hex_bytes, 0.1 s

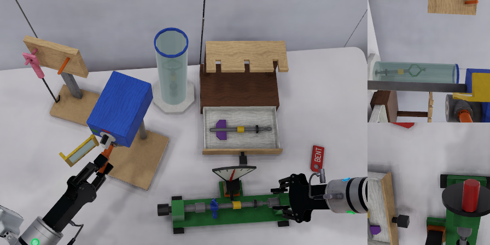R 192 792 173, -51 85 15, 7 22 -97, 27. L -152 711 216, 60 -3 80, -9 -99 4, 32. Camera 914, 0 92 39, 100 0 0

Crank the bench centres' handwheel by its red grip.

8537FF7A87FC7EA7EE7A38008008008008008009AB
